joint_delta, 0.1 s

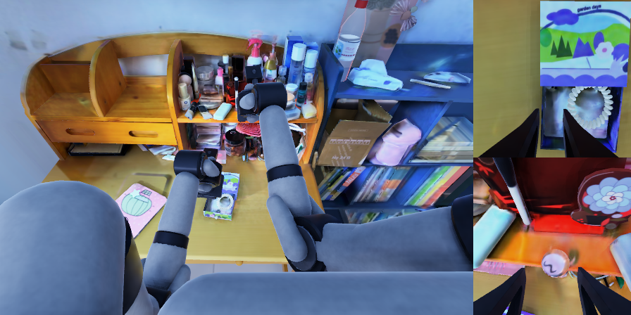R joints -4 -30 -15 -98 -24 66 3, 666 17 261, 76 9 -64, 13 -99 0, 47. L joints 7 7 -8 -115 10 84 7, 501 145 72, 38 -5 -93, -14 -99 0, 21. Torso joints 702. Base. Camera 63 62 670, 70 0 -71, 0 -100 0

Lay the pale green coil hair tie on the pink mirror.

R500500500500500500500501 L511480491497471502487501 B500500500
